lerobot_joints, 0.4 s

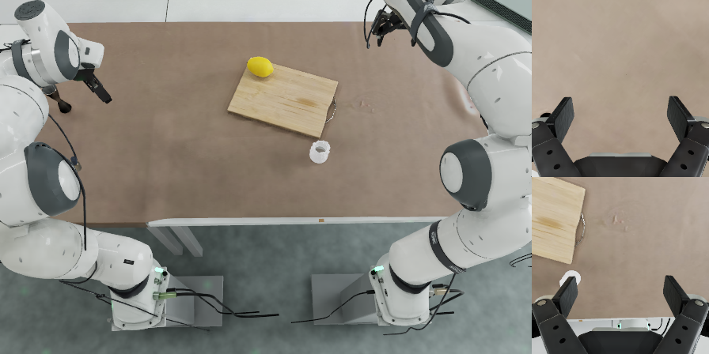R joints 14 -2 -8 -96 -1 93 9, 540 -346 323, -3 -1 -100, -3 -100 1, 88. L joints -16 -9 24 -128 -1 123 62, 508 502 164, 7 -6 -100, -77 -64 -1, 87. Camera -194 20 1148, 39 -1 -92, -2 -100 1
{"right_j1.pos": 14.0, "right_j2.pos": -2.0, "right_j3.pos": -8.1, "right_j4.pos": -96.3, "right_j5.pos": -0.8, "right_j6.pos": 93.0, "right_j7.pos": 8.9, "right_grip.pos": 100, "left_j1.pos": -16.3, "left_j2.pos": -8.8, "left_j3.pos": 23.9, "left_j4.pos": -127.7, "left_j5.pos": -1.3, "left_j6.pos": 123.1, "left_j7.pos": 61.5, "left_grip.pos": 99}

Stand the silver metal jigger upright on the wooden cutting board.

{"right_j1.pos": 14.0, "right_j2.pos": -2.0, "right_j3.pos": -8.1, "right_j4.pos": -96.3, "right_j5.pos": -0.8, "right_j6.pos": 93.0, "right_j7.pos": 8.9, "right_grip.pos": 100, "left_j1.pos": -13.1, "left_j2.pos": 0.7, "left_j3.pos": 28.1, "left_j4.pos": -116.6, "left_j5.pos": -3.8, "left_j6.pos": 118.7, "left_j7.pos": 71.1, "left_grip.pos": 100}
